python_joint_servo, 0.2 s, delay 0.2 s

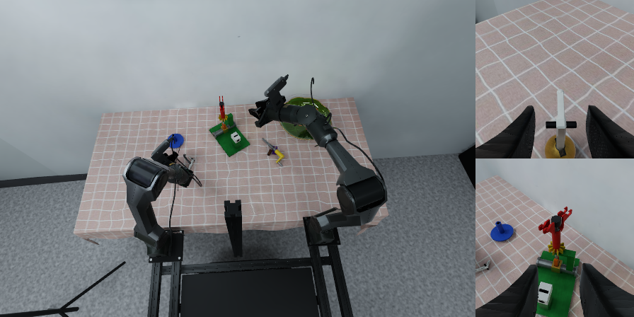R joints 15 80 -67 51 34 -62, 372 -87 304, 60 62 -50, 72 -70 0, 32. L joints -29 106 -30 -88 -58 19, 317 329 76, 58 65 -49, 74 -67 -2, 37. Camera -187 8 1011, 46 -2 -89, -8 -100 -2
right.servo_j([0.254, 1.403, -1.162, 0.898, 0.588, -1.081])
right.gripper.move(0.032)
left.servo_j([-0.509, 1.856, -0.518, -1.537, -1.019, 0.329])
left.gripper.move(0.037)

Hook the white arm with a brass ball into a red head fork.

left.servo_j([-0.505, 1.857, -0.516, -1.530, -1.003, 0.320])
left.gripper.move(0.038)
